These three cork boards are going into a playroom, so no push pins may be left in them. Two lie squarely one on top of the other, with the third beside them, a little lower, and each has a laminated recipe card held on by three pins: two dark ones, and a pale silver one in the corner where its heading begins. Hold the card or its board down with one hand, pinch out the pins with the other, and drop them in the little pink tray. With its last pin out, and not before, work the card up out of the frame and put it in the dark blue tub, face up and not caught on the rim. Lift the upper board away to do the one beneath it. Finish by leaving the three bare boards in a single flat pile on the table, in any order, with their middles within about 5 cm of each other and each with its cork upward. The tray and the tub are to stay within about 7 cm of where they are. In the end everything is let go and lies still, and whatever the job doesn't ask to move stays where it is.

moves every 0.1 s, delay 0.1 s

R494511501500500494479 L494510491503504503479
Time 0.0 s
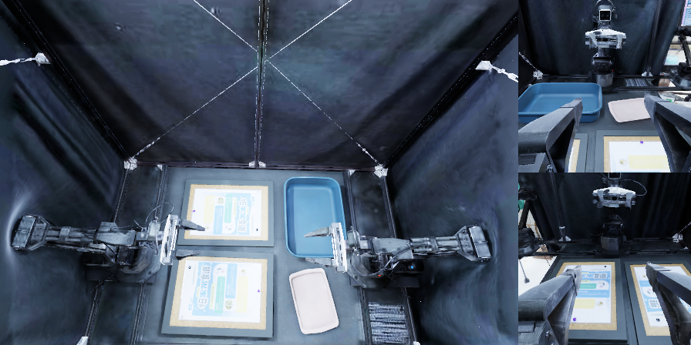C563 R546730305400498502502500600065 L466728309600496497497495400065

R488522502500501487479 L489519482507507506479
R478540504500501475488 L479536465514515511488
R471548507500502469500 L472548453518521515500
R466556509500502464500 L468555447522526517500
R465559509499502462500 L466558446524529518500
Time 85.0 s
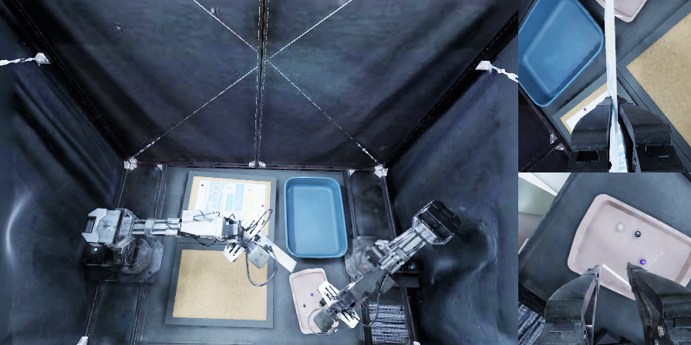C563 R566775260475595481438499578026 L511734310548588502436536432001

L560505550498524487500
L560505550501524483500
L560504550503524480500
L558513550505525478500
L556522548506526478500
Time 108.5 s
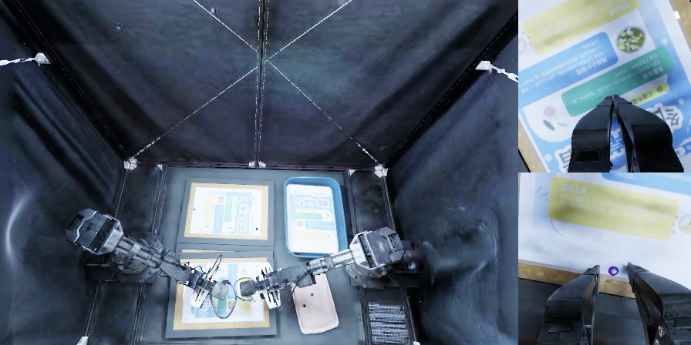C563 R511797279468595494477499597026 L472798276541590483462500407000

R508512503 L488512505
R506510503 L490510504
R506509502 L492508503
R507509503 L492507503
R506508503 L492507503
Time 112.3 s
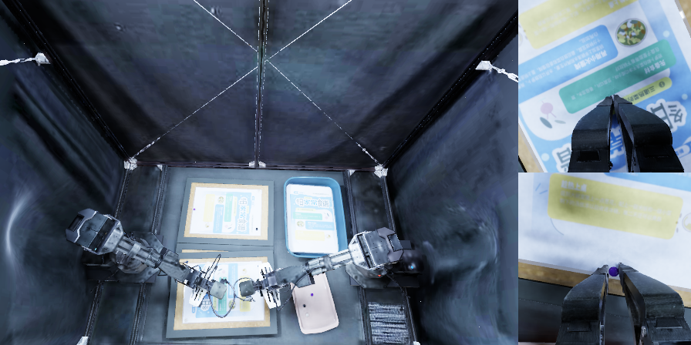C563 R512796280471595494476499597009 L471800277542589483462500407000

R549467501498497508492 L494505502
R567475501498495507492 L493506502
R577485500498494506492 L494505502
R580493499498493506492 L494505502
R570507500499493503492 L494505502
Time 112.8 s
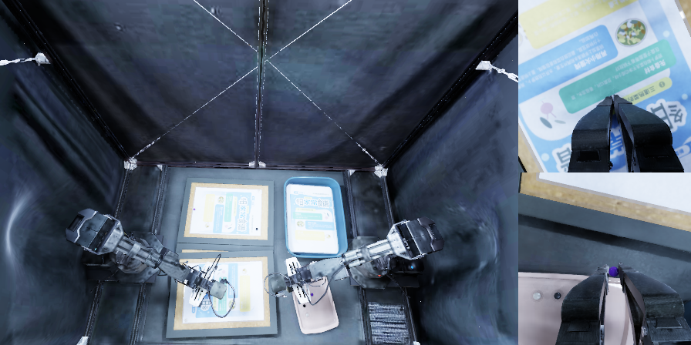C563 R537787282464593491472499596009 L471800277542589483462500407000

R559519499500493500492 L494505502
R542529500501495495492 L493506501
R529532499502496492492 L493506501
R514526499502497494492 L494505501
R506520498501498497492 L493505502
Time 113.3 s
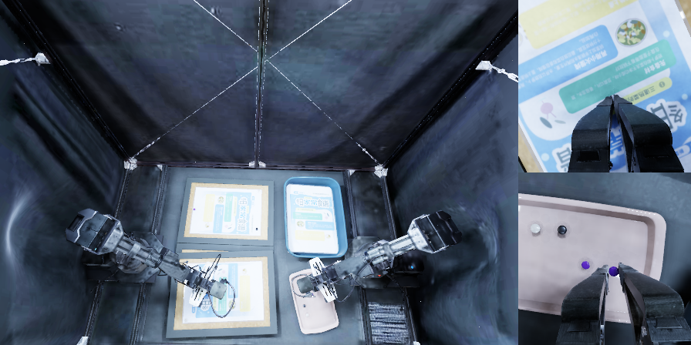C563 R558796283469594490465499594009 L471800277542589483462500407000

R502513497 L493506502
R501510497 L493506502
R501506498500499500518 L494506502
R500503498500499500518 L494505501
R501502498500499499514 L493505501
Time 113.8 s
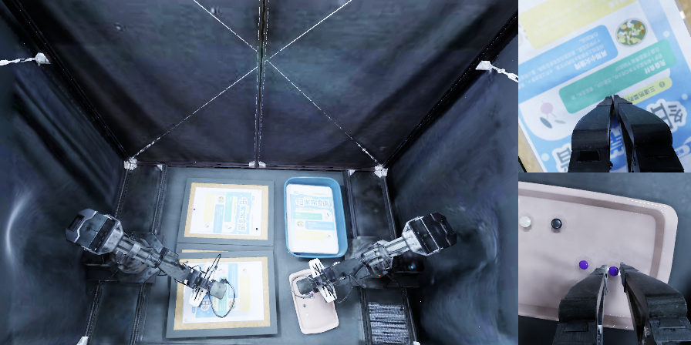C563 R559800283470595490465499594017 L471800277542589483462500407000

R500501498 L494505502
R501502498 L494505502
R500501498 L493506501
R499500498 L494505502
R499500498 L494505502
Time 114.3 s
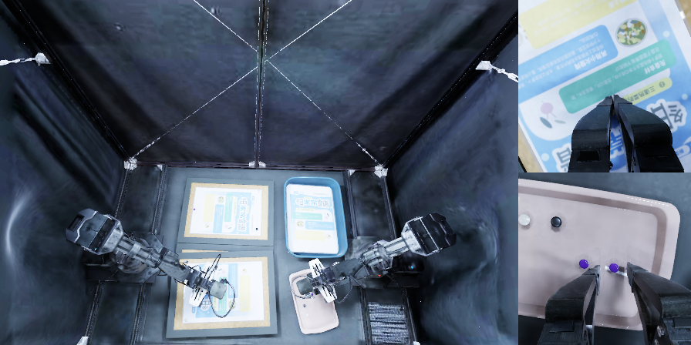C563 R560801283471595490464499593025 L471800277542589483462500407000

R498499498 L493505501
L494506501
R499499499 L493506502
R498499499 L493506502
R498499499 L494505501
L494505501
L493506502
L494505501
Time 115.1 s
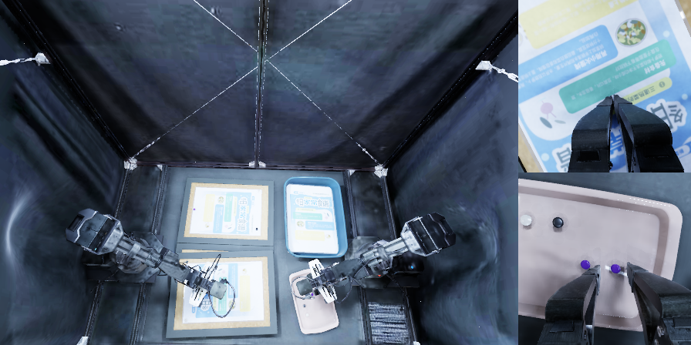C563 R560801282471595490464499593025 L471800277542589483462500407000

L494505502
L494505501
L494505501
L494505502
L493506501
L494505501
L494505502
L494505502
L494505502
R500495500 L497498501
R500491501 L500491500
R492477502498502506475 L495478504500499500526
R485466503496503513475 L491465507498499496526
R463461509496508515487 L477459519497496493519
R445463516496512513500 L460462531497493494500
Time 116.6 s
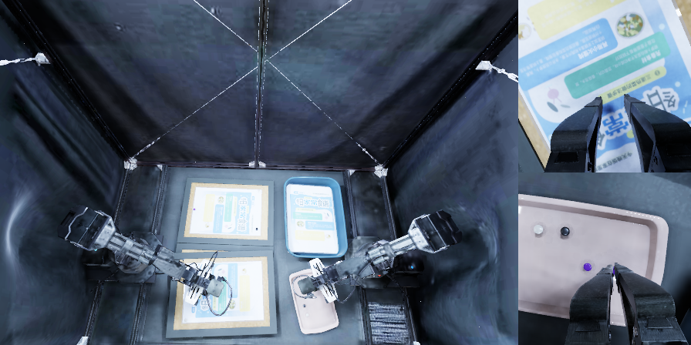C563 R556793282463592488465498594000 L467794280541590484463500407023

R430476521497515508500 L453481536499492499500
R424489523498514504500 L452499536501491504500
R422497523499512503500 L461515529503492510500
R421498523499511504500 L471522521504494514500
R420497523499510506500 L485515511503496510500
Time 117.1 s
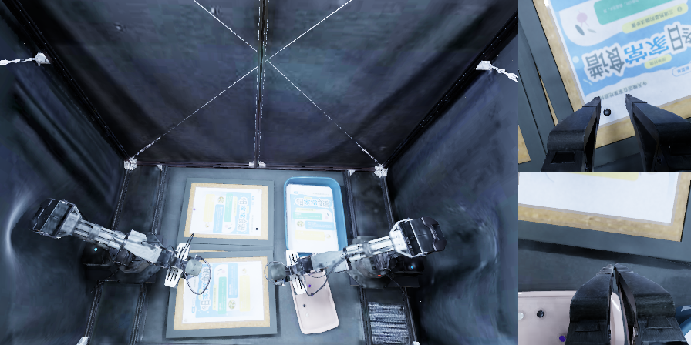C563 R526787290453588493483499598000 L448791294538592490474500403025

R420496524499509507500 L494507504501499505500
R424498523499508507500
R430501521499507507500
R444508518499506505500
R456512515499505503500
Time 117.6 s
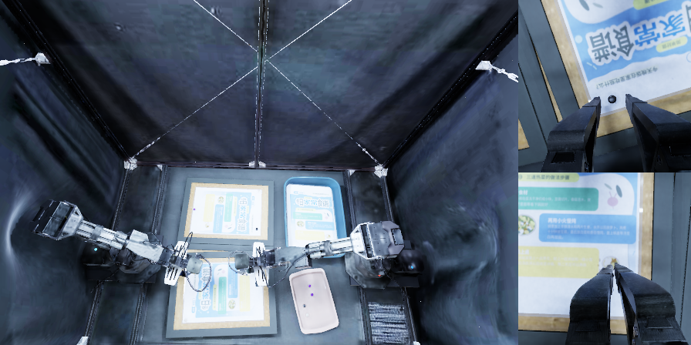C563 R495790298446584498493498600000 L445794296532594492476500403025

R474506511499503502500
R488498507499502502500
R494492505500502502500 L502499500
R496491505
R497492504 L502499499
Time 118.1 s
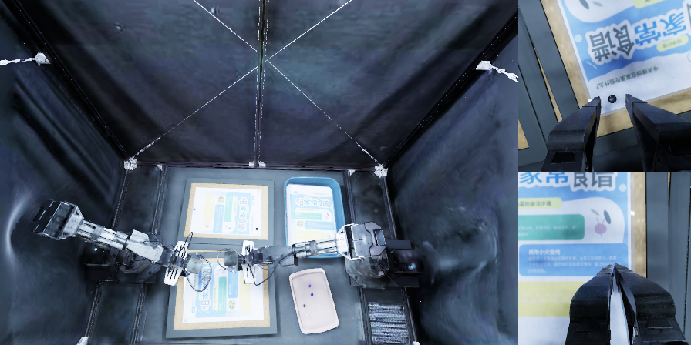C563 R487794300446584499496499600000 L445794296532594492476500403025

R498492503
R498492503
R498493503
R499493502
R499494502
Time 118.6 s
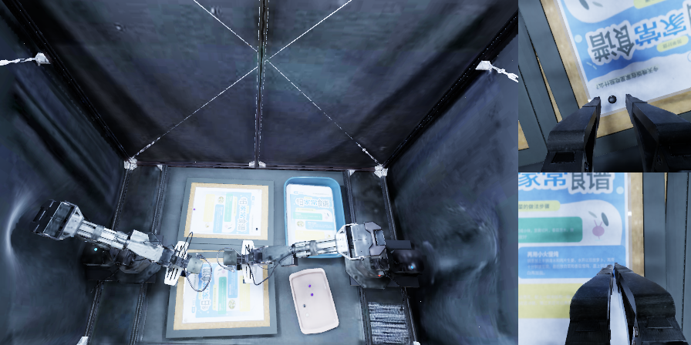C563 R486794301445584499496499600000 L445794296532594492476500403025

R499494501
R500497500
hold
hold
hold
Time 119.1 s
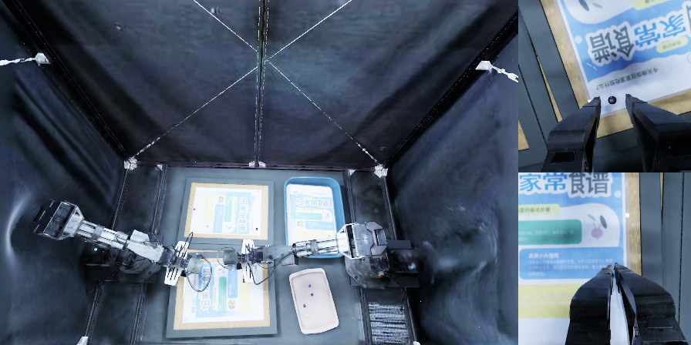C563 R486792301445583499497498600000 L445794296532594492476500403025

hold
R500505500 L497505500
R499510500 L495510500
R500514500 L493515501
R501519501 L492517501
R503522501 L493515501
R504522501 L494513501
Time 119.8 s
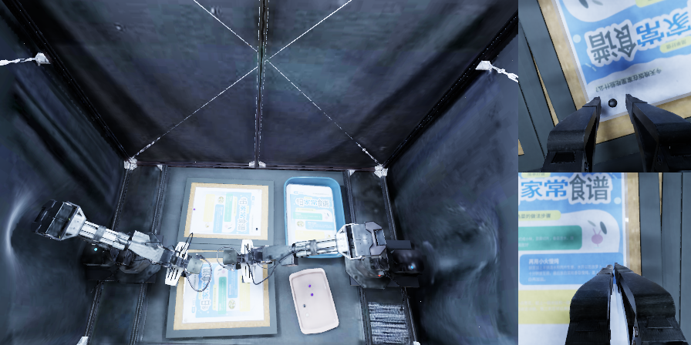C563 R484793301442582499497498600000 L445797296533594492476500403025

R506521500 L493510501
R508521500 L492509502
R510520500 L490510502
R511521500 L490510502
R511522500500500497500 L491508502
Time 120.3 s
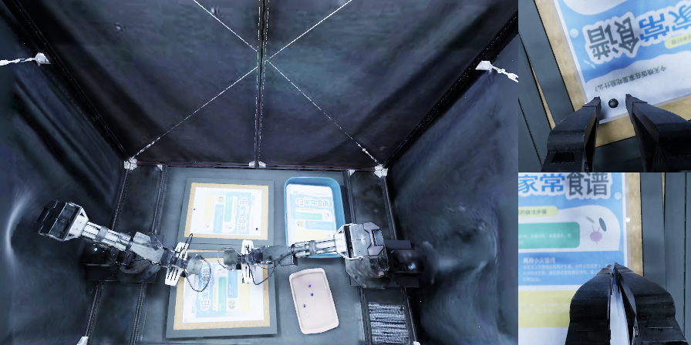C563 R485795301442581499497498600000 L444800296534594492476500403025

R510521500 L493506502
R508518501 L492506502
R508517501500500497500 L491507502
R507516500500500497500 L491507502501500503494
R507515500500500497500 L492506502501500503494
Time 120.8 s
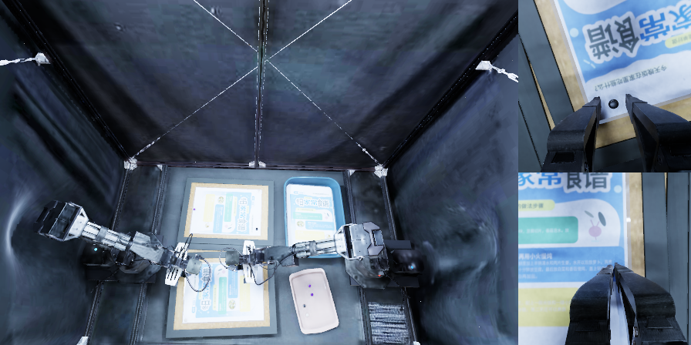C563 R486797301441581499497499600000 L444800296535593492476500403024

R507515500500499496500 L492506501501500503491
R507514500500500496500 L492506501500499503494
R505512501 L492506501500499503492
R505511501 L491507500500500503494
R505511501 L491506499500500503493
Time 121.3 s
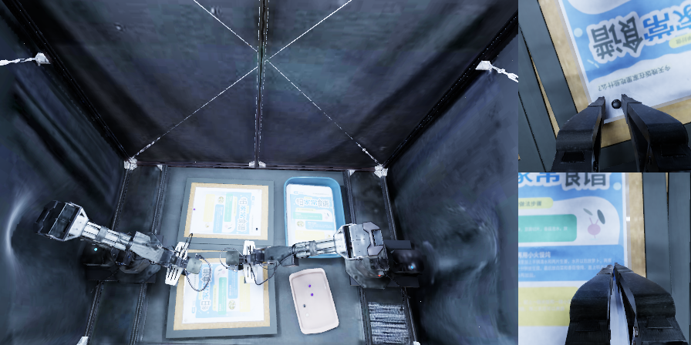C563 R486798301442581499497499600000 L445800297535593492476501403015

R505511501 L491507500500500503494
R505511501 L491507501500500503493
R505511501 L491507502
R505511500 L491507502501500503491
R504511501 L491507502501500503492
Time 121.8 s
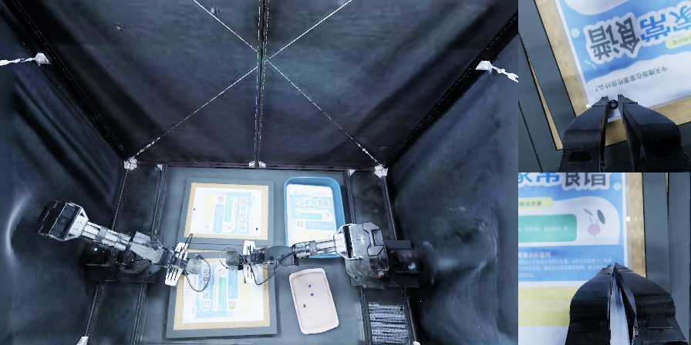C563 R486798301442581499497499600000 L445800296535593491476500403009

R505511501 L491507502501500503492
R504510501 L491507502
R505510501 L491507502
R505511501 L491507502
R505511500 L491507502
R505511501 L491507502
R504511500 L492507502
R505511500 L491507502
R505512500 L491507502
R505511500 L491507502
R505512500 L491507502
R505511500 L491507502
R505511500 L491507502
R505511500 L496503501
R505511500 L501500500
R504511500 L502497500
R505511500 L502494500
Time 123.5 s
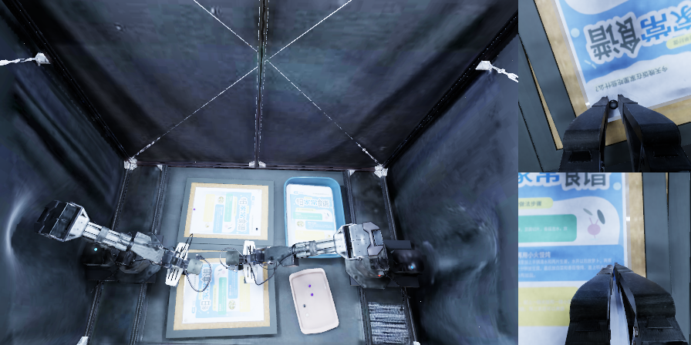C563 R486798301442581499497499600000 L445800296533594492477500403009

R505511500 L502488500
R505512500 L502483500
R505510500 L510474496499501494492
R505511500 L518469492498502490492
R505510500 L533470474498507491492
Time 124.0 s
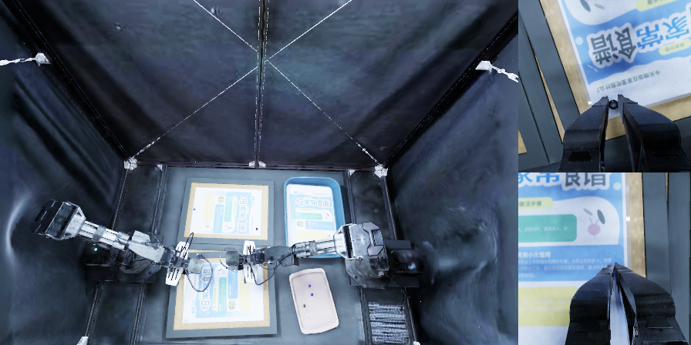C563 R486798301442581499497499600000 L447794296535593492477500403009

R505510500 L543474459498512495492
R505511500 L548483445500515499492
R505510500 L549491441500514501492
R504511500 L549495439500513500492
R505511500 L550496440500511499492
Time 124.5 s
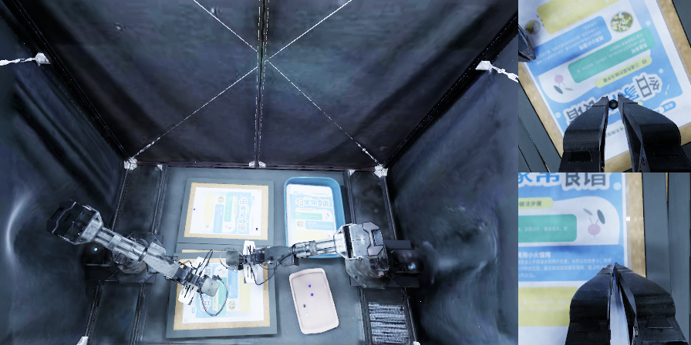C563 R486798301442581499497499600000 L466785276537591484461500408009

R505511500 L554496444499508498492
R505511500 L558495448498506496492
R505511500 L564495459498502495492
R505511500 L568495466497500494492
R505511500 L573495480497497494492
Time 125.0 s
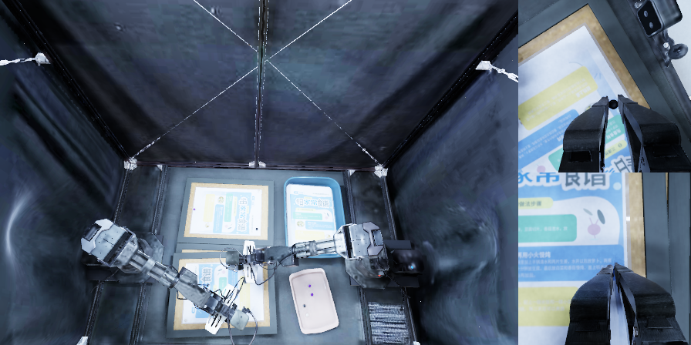C563 R486798301442581499497499600000 L492786254539590479453500412009

R505511500 L577494492497494493492
R505510500 L579494509497492492492
R504511500 L578493518496491492492
R505511500 L577492526496490491492
R505510500 L576491530496490491492
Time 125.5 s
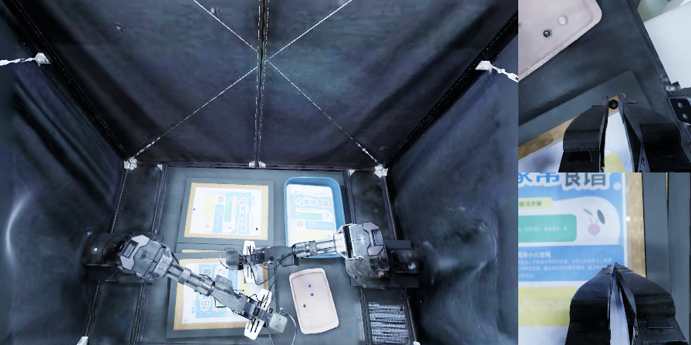C563 R486798301442581499497499600000 L524787253548585480461500408009

R505510500 L574490529497491490492
R505510500 L573490529497492489492
R505511500 L563499522497493490492
R504511500 L555506516498495491492
R505511500 L539511507499497494492
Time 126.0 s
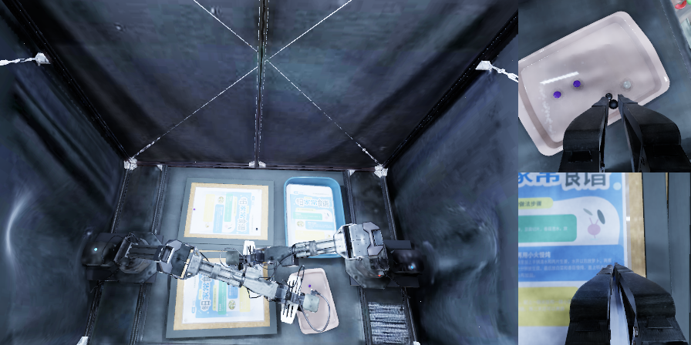C563 R486798301442581499497499600000 L555792264560578483473500404009

R505511500 L529510501499499495492
R505511500 L516505499499500497492
R505511500 L509498500499500497492
R505511500 L506491501499500497492
R505511500 L505487500499500496492
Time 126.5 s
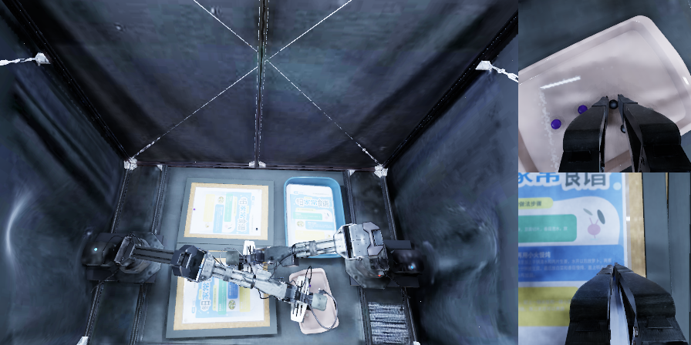C563 R486798301442581499497499600000 L563803265561578484475500403009

R505511500 L504484501499500496518
R505511500 L504482501500500496518
R505511500 L503484502500500498514
R505510500 L503482501
R505511500 L502483501
